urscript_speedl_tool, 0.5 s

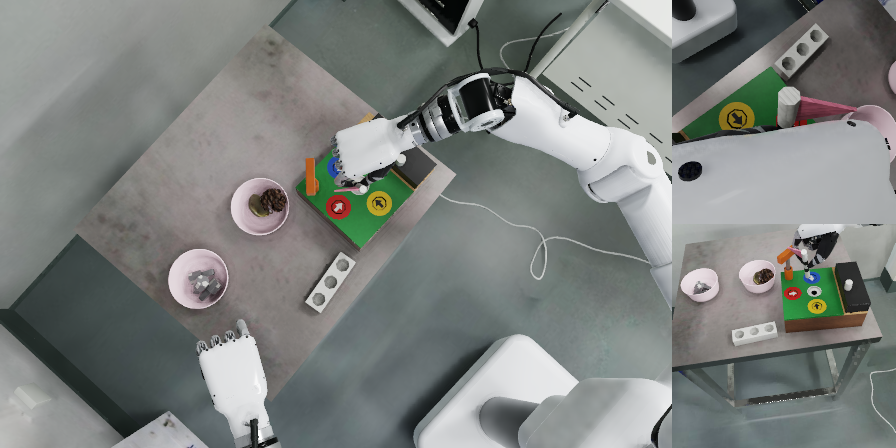R 35 827 203, -11 86 -50, -97 -19 -12, 11, tips -38 132 187, -45 164 207, -50 121 152, -70 125 143, -91 131 136. L -150 791 -61, -11 88 46, -20 -47 86, 26, tips 22 97 202, 22 160 213, 33 118 159, 55 122 155, 77 127 151. Camera 1001, 0 99 16, 100 0 0

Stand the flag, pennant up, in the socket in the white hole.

speedl(in_tool([-0.057, -0.033, 0.036, -0.05, 0.65, 0.48]), a=5) # right
rq_move(255) # right
set_thumb([0.000, 0.000, 0.000]) # right
set_index([0.000, 0.000, 0.000]) # right
set_middle([0.000, 0.000, 0.000]) # right
set_ring([0.000, 0.000, 0.000]) # right
set_little([0.000, 0.000, 0.000]) # right
speedl(in_tool([0.000, 0.000, 0.000, 0.00, 0.00, 0.00]), a=5) # left
rq_move(180) # left
set_thumb([0.000, 0.000, 0.000]) # left
set_index([0.000, 0.000, 0.000]) # left
set_middle([0.000, 0.000, 0.000]) # left
set_ring([0.000, 0.000, 0.000]) # left
set_little([0.000, 0.000, 0.000]) # left
